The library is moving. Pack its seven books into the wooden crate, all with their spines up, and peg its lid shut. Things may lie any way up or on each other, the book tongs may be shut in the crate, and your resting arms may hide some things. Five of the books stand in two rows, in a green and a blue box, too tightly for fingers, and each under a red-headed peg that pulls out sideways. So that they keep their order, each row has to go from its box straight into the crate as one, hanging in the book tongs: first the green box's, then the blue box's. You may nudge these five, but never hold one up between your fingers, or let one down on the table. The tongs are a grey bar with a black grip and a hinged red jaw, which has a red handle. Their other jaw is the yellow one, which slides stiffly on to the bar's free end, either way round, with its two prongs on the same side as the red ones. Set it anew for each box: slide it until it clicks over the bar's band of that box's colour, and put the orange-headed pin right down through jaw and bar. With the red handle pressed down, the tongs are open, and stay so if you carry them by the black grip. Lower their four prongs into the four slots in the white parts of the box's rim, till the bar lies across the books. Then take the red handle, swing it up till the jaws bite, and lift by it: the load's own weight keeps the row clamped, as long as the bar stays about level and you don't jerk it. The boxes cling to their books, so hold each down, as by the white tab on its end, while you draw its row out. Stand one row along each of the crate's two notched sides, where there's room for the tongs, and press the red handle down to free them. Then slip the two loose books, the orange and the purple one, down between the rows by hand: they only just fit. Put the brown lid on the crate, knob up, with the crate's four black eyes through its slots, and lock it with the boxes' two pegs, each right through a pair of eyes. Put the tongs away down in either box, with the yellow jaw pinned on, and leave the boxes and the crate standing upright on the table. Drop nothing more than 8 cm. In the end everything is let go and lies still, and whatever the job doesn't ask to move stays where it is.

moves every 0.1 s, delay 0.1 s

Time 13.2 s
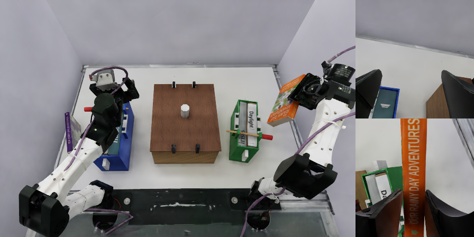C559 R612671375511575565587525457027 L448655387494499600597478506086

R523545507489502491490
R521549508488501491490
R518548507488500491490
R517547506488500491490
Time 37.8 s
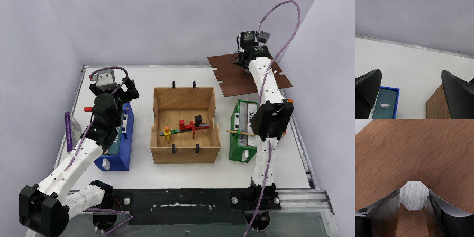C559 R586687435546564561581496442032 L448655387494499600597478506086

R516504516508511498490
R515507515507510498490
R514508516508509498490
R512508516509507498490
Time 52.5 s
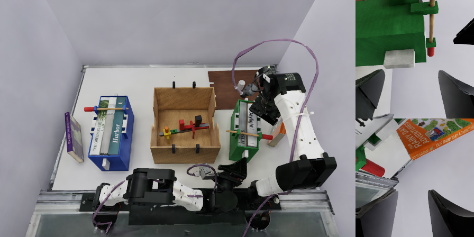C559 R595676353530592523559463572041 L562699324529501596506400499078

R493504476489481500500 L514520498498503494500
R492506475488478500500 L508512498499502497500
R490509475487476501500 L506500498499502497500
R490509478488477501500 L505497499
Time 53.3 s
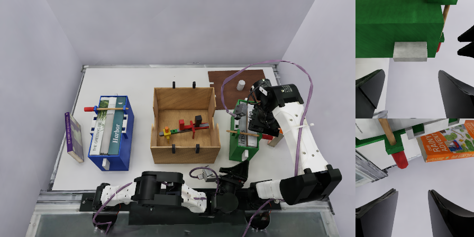C559 R592680344524596516529477593041 L566704323531500595499400501078

R494506489494489502500 L501504499
R494506490495489502500 L501504500
R494506491495490501500 L500504500
R495504492496493501500 L500503500
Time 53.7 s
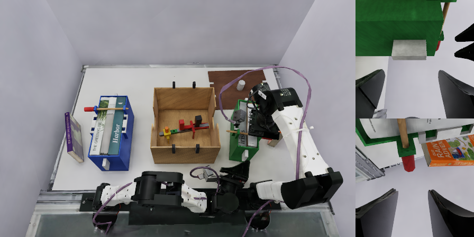C559 R592682342522596514520481596041 L566704323532500595499400501078

R496501495498496501500 L500503500
R497500496498498502500 L500502500
R498500496
R498500496
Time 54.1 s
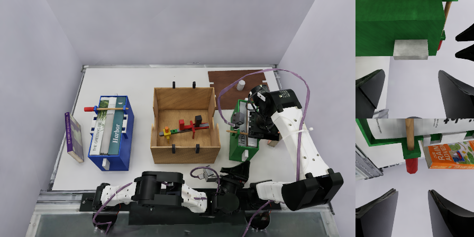C559 R591683342522597514517482597041 L566705323532501595501400501078

R498500496
R499499497
R500499497
R501499497
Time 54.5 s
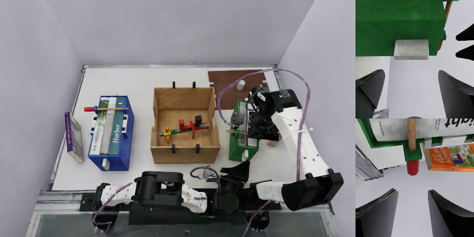C559 R590683342520597514517483597041 L566705323532501595501400501078

R501499498
hold
hold
hold
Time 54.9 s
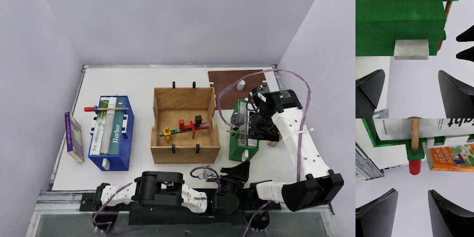C559 R591683341520597513517483597041 L566705323532501595501400501078

hold
L502500508
L504499515500501499500
L506500517
L506500519
L506500516
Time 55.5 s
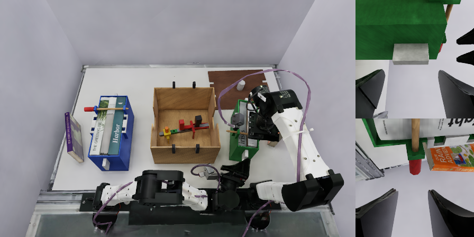C559 R591683341520597513517483597041 L567705327532501595500400501078

L506500512500502499500
L505500507
L504501507
L504501508
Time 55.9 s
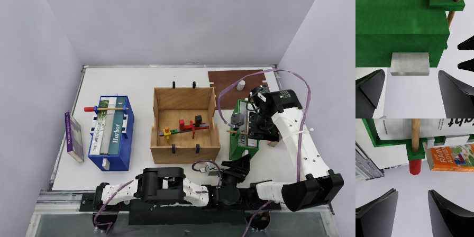C559 R591683341520597513517483597041 L568705329533500595499400501078

L504500510
L504500511
L503500509500500500495
L502501505500500500495
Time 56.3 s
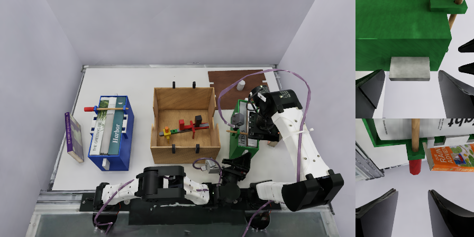C559 R591683341520597513517483597041 L569704332532500595498400501076

L502501502
hold
hold
hold
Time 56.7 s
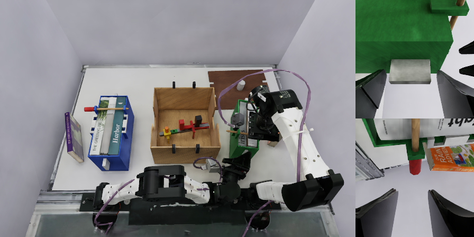C559 R591683341520597513517483597041 L570705332533500595499400501073

hold
hold
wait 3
L499500501500500500493
L499500501500500500493
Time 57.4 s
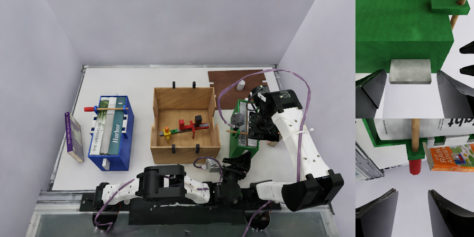C559 R591683341520597513517483597041 L570705332533500594499400501072

L499500500500500500495
hold
hold
hold
L499500500500500500460
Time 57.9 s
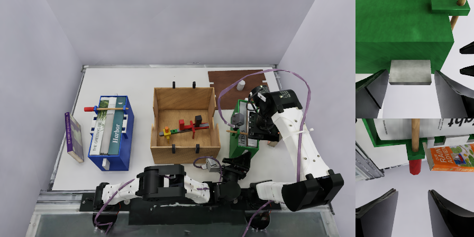C559 R591683341520597513517483597041 L570705332533500594499400501067

L499500500500500500460
L500500500500500500460
L499501500500500501460
L499501500500500501460
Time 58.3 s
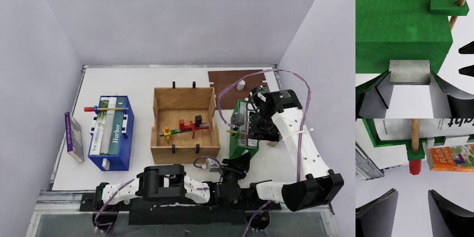C559 R591683341520597513517483597041 L570704332533500594498400501050

L499501500500500501460
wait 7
L499505500501500503490
L498509500501500504490
L498512500501500506490
L498516500501500507490
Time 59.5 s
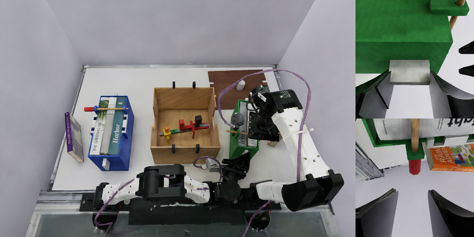C559 R591683341520597514517483597041 L570704332533500594498400501050

L498516500501500507490
L498519500501500509490
L497522500501500510490
L497523500501500510490
L497526500501500512490
L497529500501500513490
L496530500501500513490
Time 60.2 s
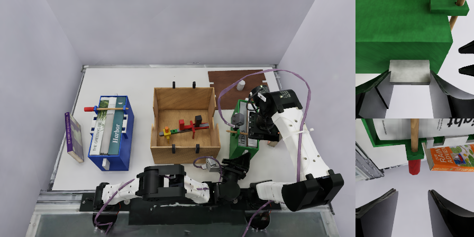C559 R591683341520597514517483597041 L570704332533500594498400501050

L496530500501500513490
L496529500501500513490
L497529500500500513490
L496529501500499513490
L496529501500499513490
L496529501500499513490
L496529501500499513490
L496529501500499513490
R499508501501501500500 L496529501500499513490
R498515502 L496529501500499513490
R498520502501501499500 L496529501500499513490
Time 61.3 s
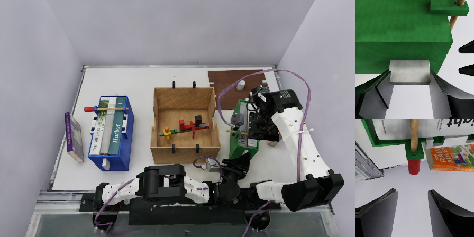C559 R591683342520597514517483597041 L570704332534500594498400500050

R499522501 L496529501500499513490
R500519502502502500500 L496529501500499513490
R500515502503502500500 L496529501500499513490
R501511501503502501500 L496529501500499513490
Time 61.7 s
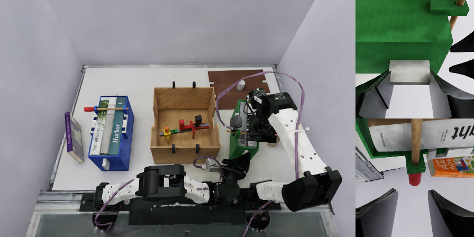C559 R591689342521597512516484597041 L570704332534500594498400500050

R501510500503502501500 L496529501500499513490
R502511500503502501500 L497529501500499513490
R501513499 L496529501500499513490
R502513499 L497529500500499513490
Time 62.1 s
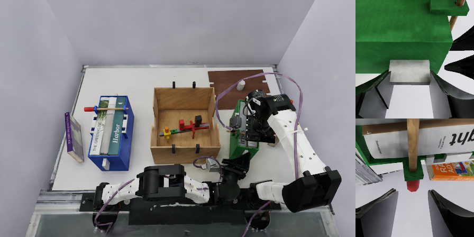C559 R590691343521597514516483597041 L570704332534500594498400500050

R502509499 L496529500500499513490
R502507499 L496529501500499513490
R501505498 L496529501500499513490
R501505497 L496529501500499513490
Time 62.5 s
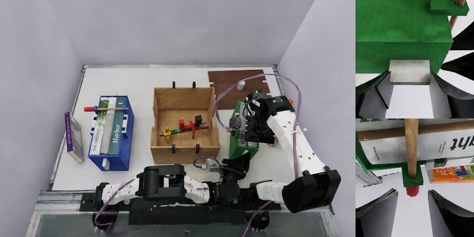C559 R591692344521597514517482597041 L570704332534500594498400500050

R501505497 L496529501500499513490
R501505496500501500494 L497529501500499513490
R501504497500501500494 L496529501500499513490
R501502499 L497529501500499513490
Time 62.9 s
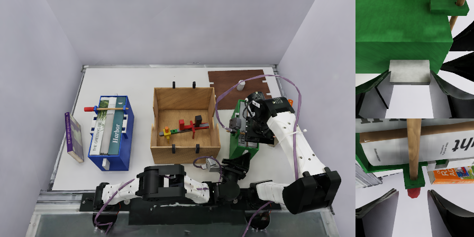C559 R591693343521597514517482597036 L570704332534500594498400500050

L496529501500499513490
L496529501500499513490
L496529501500499513490
L496529501500499513490
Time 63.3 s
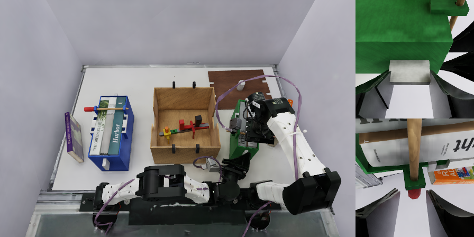C559 R591693343521597514517482597036 L570704332534500594498400500050

L496529501500499513490
L497529501500499513490
L497529501500499513490
L496529501500499513490
R500500499500500500464 L496529501500499513490
R500500499500500500464 L496529501500499513490
R500500499500500500477 L497529500500499513490
R500500499500500500483 L496529501500499513490
